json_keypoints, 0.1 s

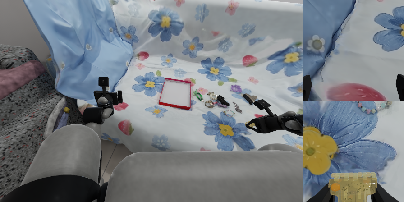R 370 -452 110, 46 12 -88, 26 -97 1, 36. L 540 272 181, 93 1 -37, 1 -100 0, 89. Base. Camera 60 62 617, 69 -1 -72, -1 -100 1
{"right": {"points": [314.5, -466.1, 215.4, 363.0, -424.9, 109.8, 377.4, -479.2, 110.2]}, "left": {"points": [428.7, 271.6, 225.5, 540.4, 218.0, 180.6, 539.8, 326.8, 181.1]}, "base": [0.0, 0.0, 0.000]}

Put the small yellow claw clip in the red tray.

{"right": {"points": [314.4, -466.1, 215.3, 367.7, -442.5, 109.9, 372.8, -461.8, 110.1]}, "left": {"points": [428.7, 271.6, 225.3, 540.4, 218.0, 180.5, 539.9, 326.8, 181.1]}, "base": [10.1, -0.2, 0.000]}
